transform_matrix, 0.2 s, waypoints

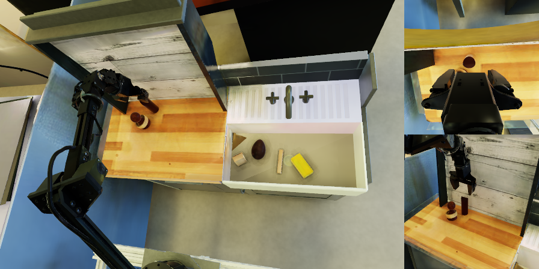R 430 172 214, 21 2 -98, 0 -100 -2, 56. Camera 161 -243 792, 27 33 -91, 14 -94 -30
matrix: 0.978 0.001 0.208 0.430 -0.003 -1.000 0.015 0.172 0.208 -0.016 -0.978 0.214; gripper: 0.056

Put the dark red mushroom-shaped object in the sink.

matrix: 0.978 0.028 0.207 0.430 0.027 -1.000 0.011 0.175 0.207 -0.005 -0.978 0.202
